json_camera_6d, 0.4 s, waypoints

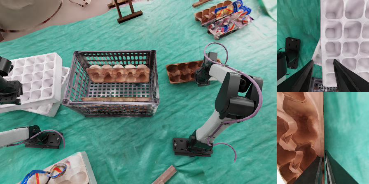R 381 -72 846, 16 15 98, 13 98 -17, 6. L -589 32 657, -24 42 88, -19 -91 38, 47. Camera 788, -2 -38 -92
{"right": {"position": [0.381, -0.072, 0.846], "rotation": [0.978, -0.158, -0.136, 0.133, 0.976, -0.174], "gripper": 0.006}, "left": {"position": [-0.589, 0.032, 0.657], "rotation": [-0.953, 0.071, -0.294, -0.185, -0.905, 0.382], "gripper": 0.047}}

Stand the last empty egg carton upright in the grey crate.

{"right": {"position": [0.381, -0.073, 0.845], "rotation": [0.978, -0.160, -0.136, 0.136, 0.975, -0.173], "gripper": 0.000}, "left": {"position": [-0.589, 0.032, 0.657], "rotation": [-0.953, 0.071, -0.294, -0.185, -0.905, 0.383], "gripper": 0.046}}
